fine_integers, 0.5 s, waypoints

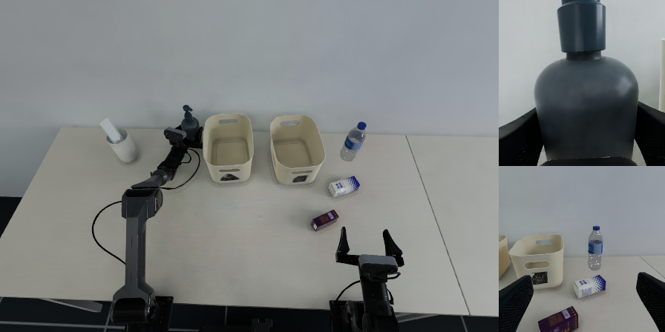R 189 -307 225, 100 -6 -3, -6 -100 2, 105. L 680 254 89, 95 -31 1, -31 -95 -1, 71. Camera -81 -6 952, 56 2 -83, 2 -100 -1
18883,-30741,22451,22110,-415,21545,10486,68048,25365,8916,20398,-3371,20615,7128

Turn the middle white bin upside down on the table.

18884,-30746,22468,22098,-401,21539,10486,68077,25089,9204,20396,-3372,20615,9206
